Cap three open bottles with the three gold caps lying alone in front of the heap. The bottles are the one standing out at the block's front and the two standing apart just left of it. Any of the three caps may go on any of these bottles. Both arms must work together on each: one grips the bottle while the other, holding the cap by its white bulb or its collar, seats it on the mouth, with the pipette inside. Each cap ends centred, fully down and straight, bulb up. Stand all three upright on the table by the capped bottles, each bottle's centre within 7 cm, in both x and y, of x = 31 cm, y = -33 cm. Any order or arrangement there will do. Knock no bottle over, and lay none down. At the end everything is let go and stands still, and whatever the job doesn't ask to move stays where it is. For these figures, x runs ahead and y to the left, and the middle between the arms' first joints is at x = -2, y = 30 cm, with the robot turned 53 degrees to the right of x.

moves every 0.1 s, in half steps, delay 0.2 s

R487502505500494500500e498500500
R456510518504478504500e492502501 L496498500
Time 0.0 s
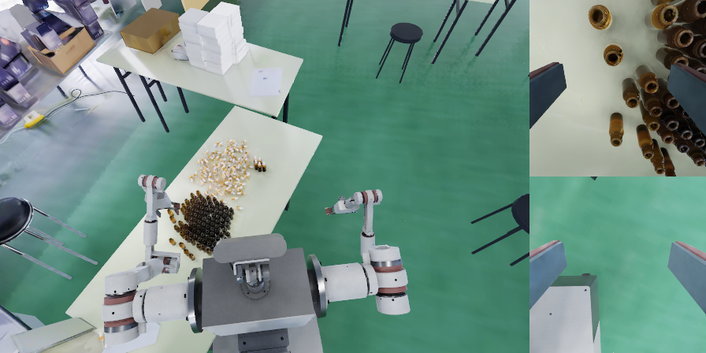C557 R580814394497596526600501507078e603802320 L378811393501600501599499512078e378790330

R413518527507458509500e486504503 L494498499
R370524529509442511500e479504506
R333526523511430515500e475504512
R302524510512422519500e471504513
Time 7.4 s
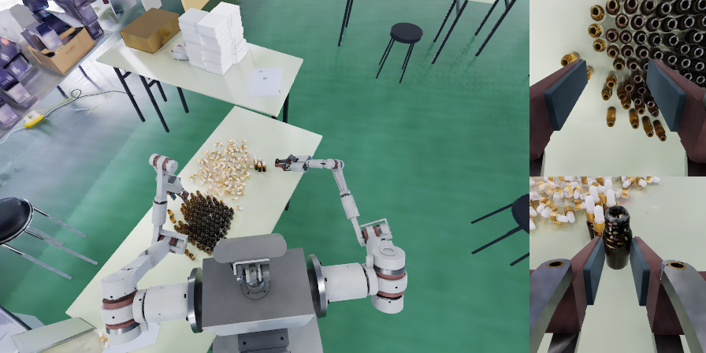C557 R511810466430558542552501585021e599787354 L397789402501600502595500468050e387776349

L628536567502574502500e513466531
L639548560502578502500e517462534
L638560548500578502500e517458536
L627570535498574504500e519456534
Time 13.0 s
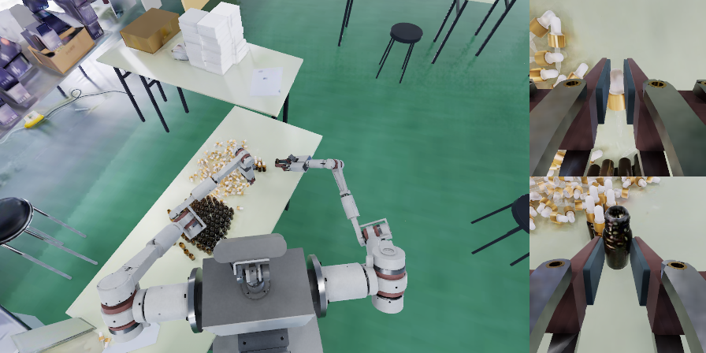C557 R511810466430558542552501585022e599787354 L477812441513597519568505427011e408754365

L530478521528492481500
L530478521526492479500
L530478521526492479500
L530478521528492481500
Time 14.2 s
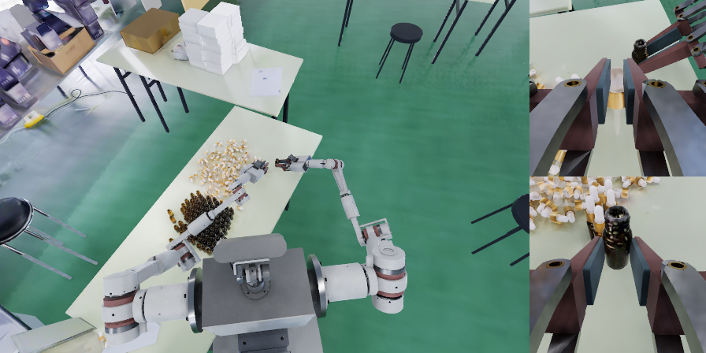C557 R511810466430558542552501585022e599787354 L497793458541549577586509449010e404784341

L532480519528492479500
L534480520526492479500
L530482519524490480500e561514456
L532480519526490479500e575506453
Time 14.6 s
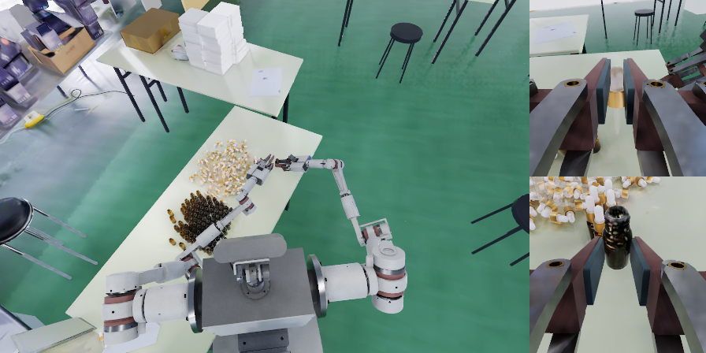C557 R511810466430558542552501585022e599787354 L504786463541524588590505456010e415791330

L528482519524492482500
L526488517520494486500
L513496509509496493500e498492518
L506500503e486496517
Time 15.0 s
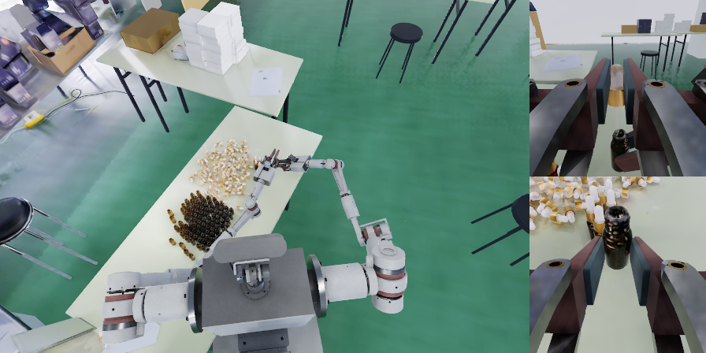C557 R511810466430558542552501585022e599787354 L511782467538502593593498462010e427792322

L500498500
hold
hold
hold
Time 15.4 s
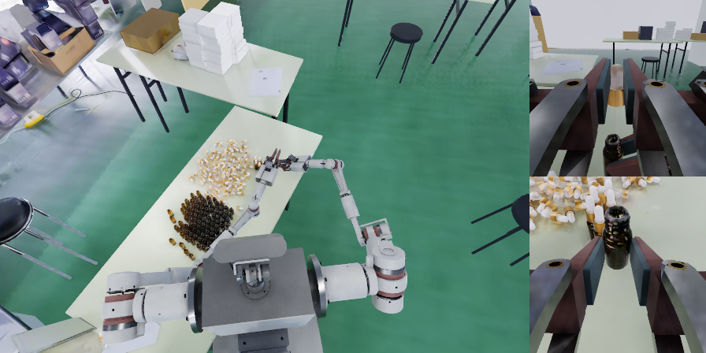C557 R511810466430558542552501585022e599787354 L511782468537501593593498463010e427791323

hold
L498508500e492500503
L494520501e485502507
L494522501e485502505
L496512500e492502501
hold
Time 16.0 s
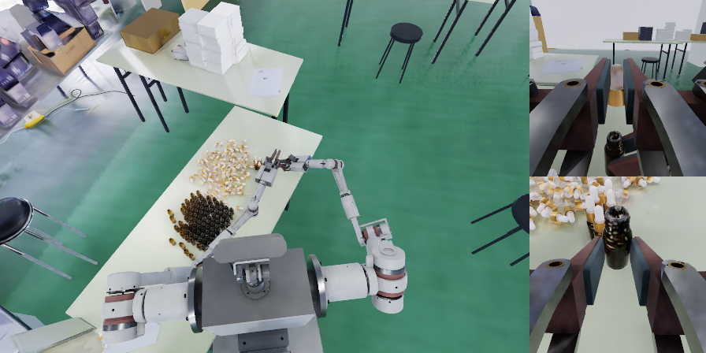C557 R511810466430558542552501585022e599787354 L510785468537501593593498463010e426791324

hold
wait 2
L502512500e487498511
L500536500e470496523
L498538502e470496523
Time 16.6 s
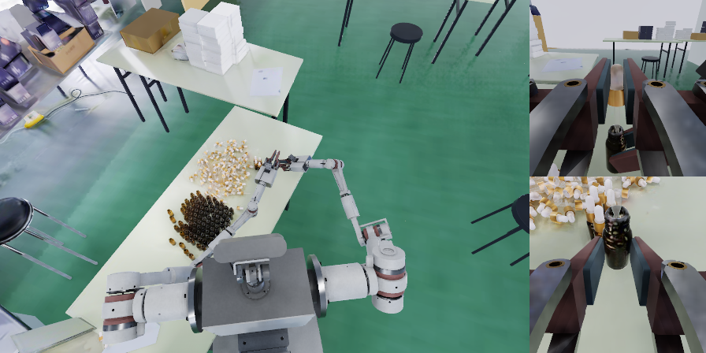C557 R511810466430558542552501585022e599787354 L510786468537501593593498463010e424791325

L498518502e487498511
hold
hold
hold
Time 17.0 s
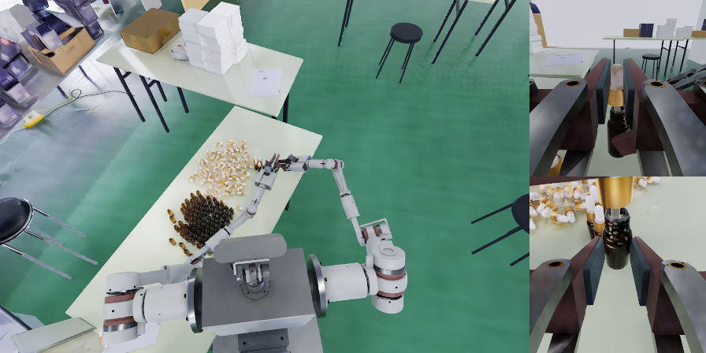C557 R511810466430558542552501585022e599787354 L510792468537501593593498463010e420791328

hold
L502506500
L502512500
L502514500e478492524
L502516500e473488527
L502514500
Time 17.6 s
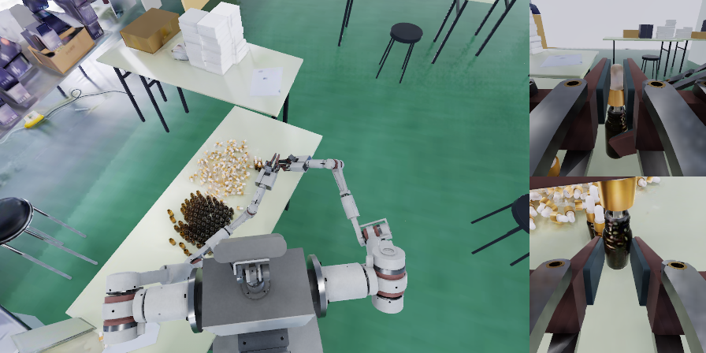C557 R511810466430558542552501585022e599787354 L510793468537501593593498463010e420790329

L502512500
L500508500
L500506500e486494515
L500504500500500500514e488494515
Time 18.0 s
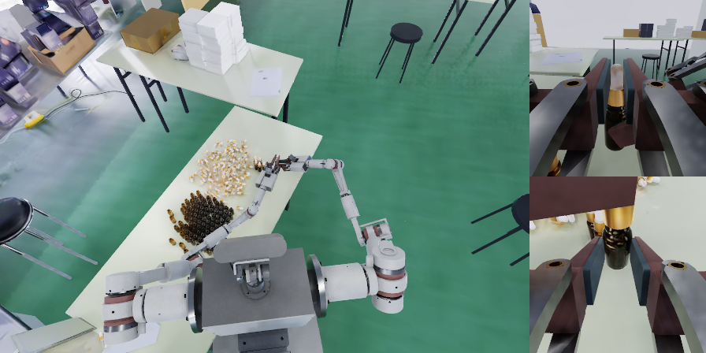C557 R511810466430558542552501585022e599787354 L511796468537501593593498463010e416789333

L500502498502500500514
L500500500500500500510
hold
hold
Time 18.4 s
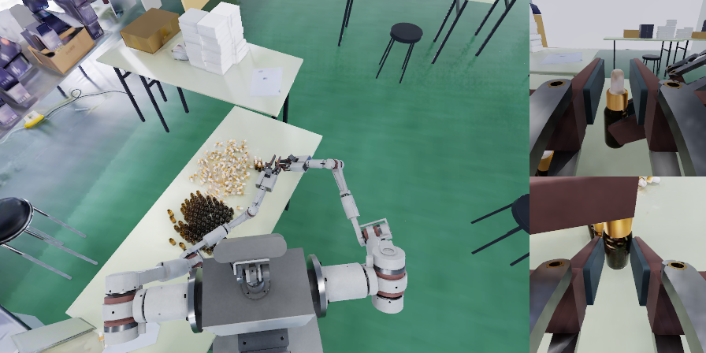C557 R511810466430558542552501585022e599787354 L510797468537501593593499463022e415788334

hold
hold
R500508500 L497496492
R500516500 L493494485
R500522500 L492494481
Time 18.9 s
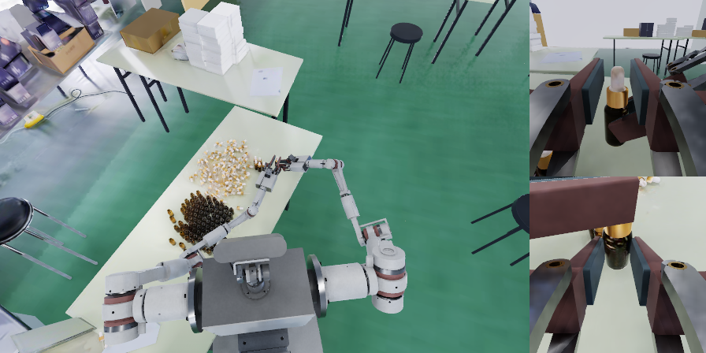C557 R511810466430558542552501585022e599787354 L510796468537501593593499463022e415788334

R500526500 L492494477
R500528500 L490498477496496500513
R500526500 L490502477492492501513e507516473
R500526498 L490504475490490501508e511512475
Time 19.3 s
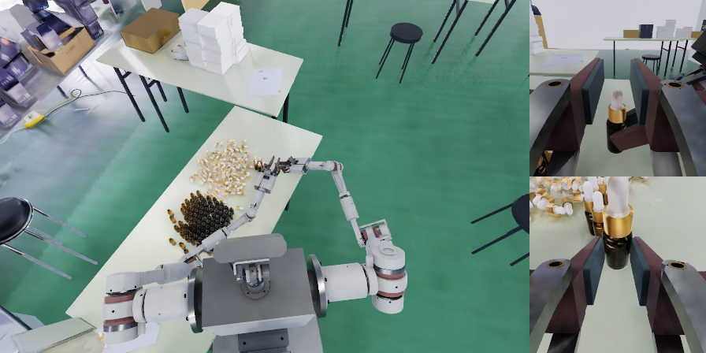C557 R511815466430558542552501585022e598788352 L509794464536501593593499464024e414791329

R500526498 L495502473490490501500
R500526500 L494506475488490501500
R500526500 L494504475488490501500
R498526498 L492502475490490501500e509504489
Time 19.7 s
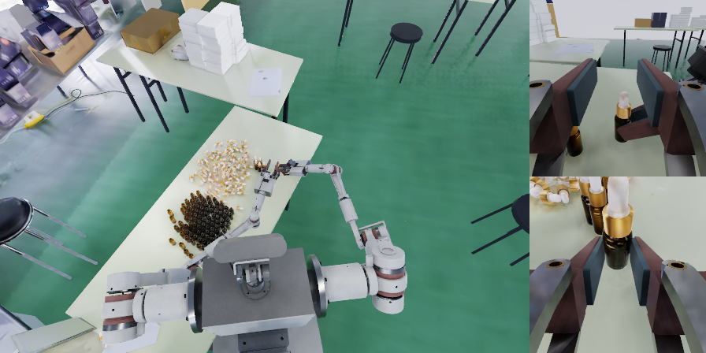C557 R511821466430558542552501585022e598789351 L505796458528510596596499472034e417795323

R498524498 L493504473490490501500e505502494
R500516500 L496502476490492501500
R500510500 L494502475490490501500
R500506500500500500516 L492502475490490501500
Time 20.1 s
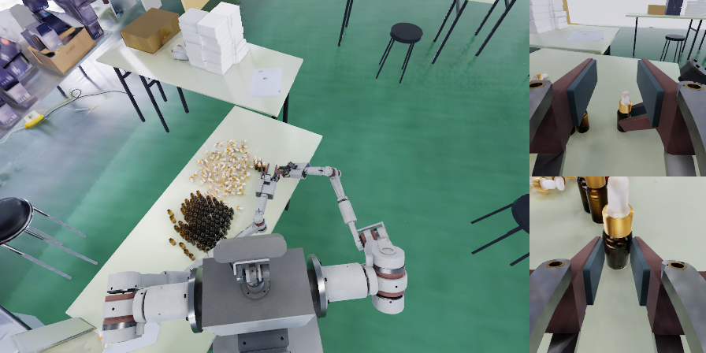C557 R511826466430558542552501585022e597790350 L503797453520518596598498480034e421796319

R500502500500500500516 L494504475490490501500
R500498500500500500511 L494502477490490501500e512496499
L496502480490492501500e507496507
R509488495 L497490486490490503500
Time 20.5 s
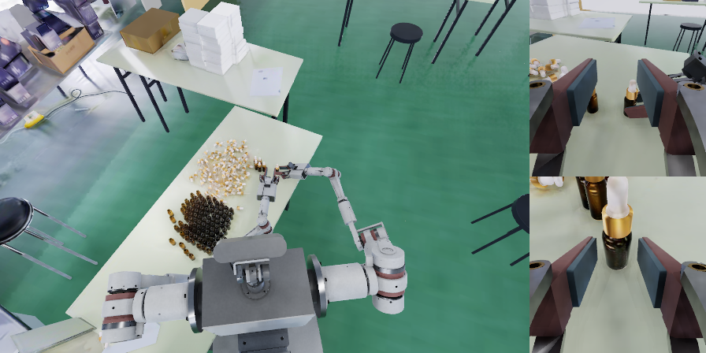C557 R511826466430558542552501585035e597790350 L502798448512525596599498488034e426796316

R517474490 L497484490484484502500
R518462486501496494515 L501474488490490501500
R516456480499494486515 L499464488
R512448477500490480509 L494470483e487502507
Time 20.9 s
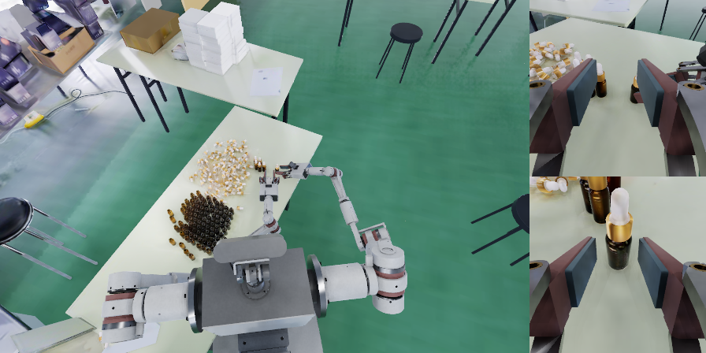C557 R513823463430559541551501586041e599789351 L501794445503534594600499497034e431793318

R510446477500486478500 L496470481e487502509
R508450481500490480500 L497470486
R506454482500492480500 L495474487
R503474492501494490500 L499486494
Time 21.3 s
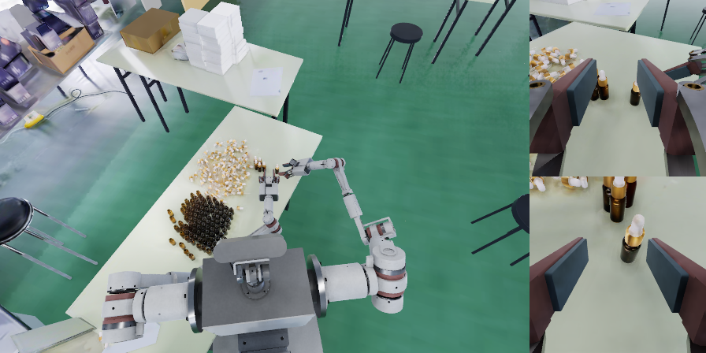C557 R515813458436569535544495590049e603785355 L499789441502535594600499498034e430793319

R500490502
hold
hold
hold
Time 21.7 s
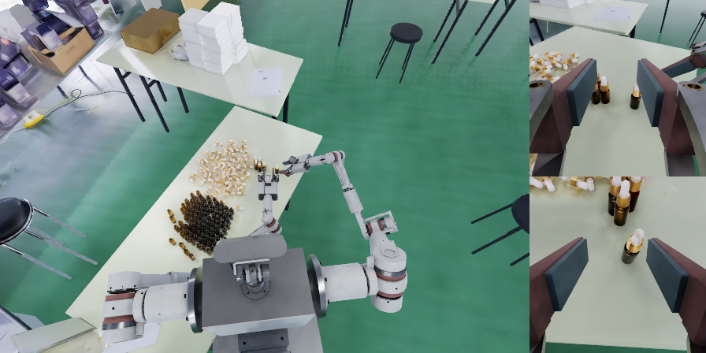C557 R515807457439572534541492591049e604782359 L499785441503534594600499498034e430793318

L487510491500498500500e493508489
L451534467498488500500e484524462
L408564431496476500500e475540425
L372586393494466499500e467550388
L346594356492458499500e460550359
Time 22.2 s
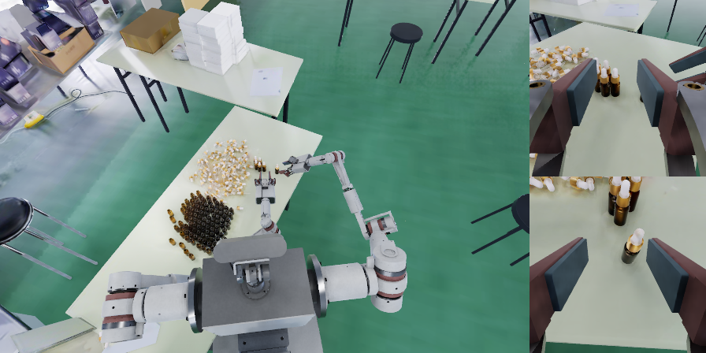C557 R515807457439572534541492591049e604782359 L491790435496535594600499505034e428796312

L331586320494452499500e454540337
L326570294496450500500e450526320
L329548280498452500500e448508316
L339524279500454502500e449488322
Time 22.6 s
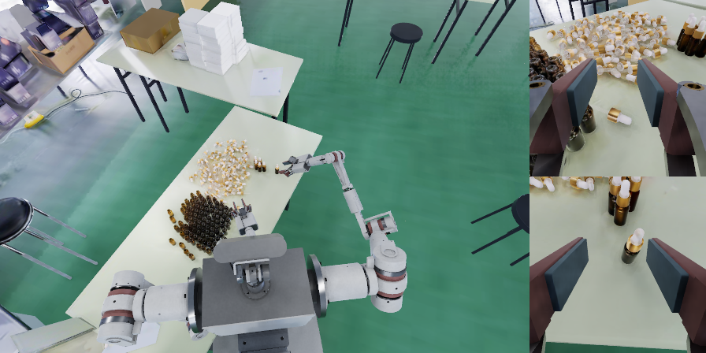C557 R516807457439572534541492591049e604782359 L450808396460538584590499543034e418805277

L360502293502458504500e454474341
L387488322502464504500e461466367
L417484365502474502500e472468403
L456490421500486500500e480478442
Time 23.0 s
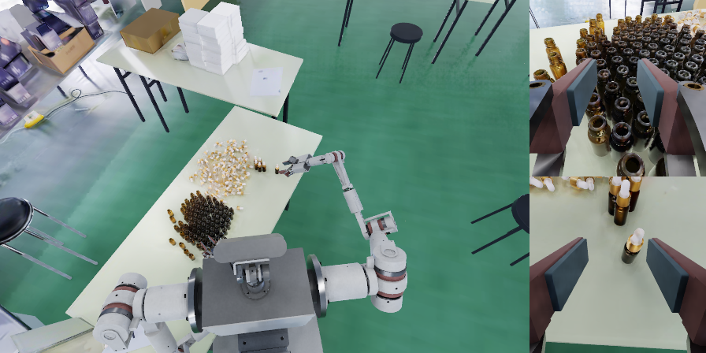C557 R516807457439572534541492591049e604782359 L422809357436535569573499568034e410803248

L485498470e492492479
L498502496
hold
hold
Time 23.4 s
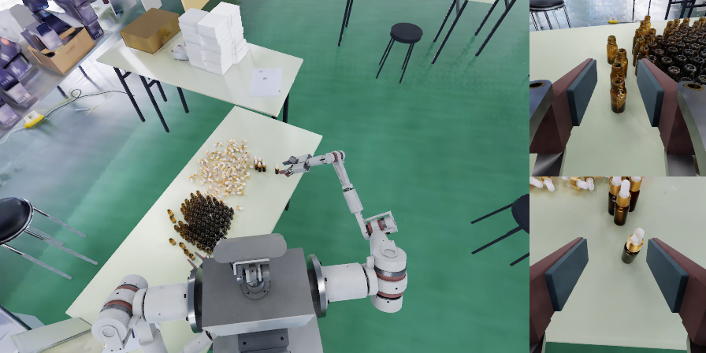C557 R516807457439572534541492591049e603782359 L413808342430535562566500575034e406799235

hold
R480506496498498498500e487498507
R429522483493490491500e451490527
R367536461488480483500e405478547
R327538440489474473500e370462557
R317534425492472463500e348446555
